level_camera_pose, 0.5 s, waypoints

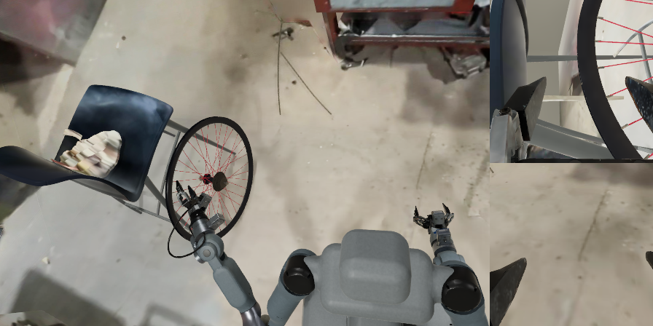R 227 1738 281, -6 57 82, 100 2 6, 101. L -690 1355 345, -50 19 85, 23 97 -8, 69. Camera 1959, -29 91 28, 95 31 0
R557935320494557582600502506101 L327839336450519585523597492069

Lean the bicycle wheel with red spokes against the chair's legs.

done
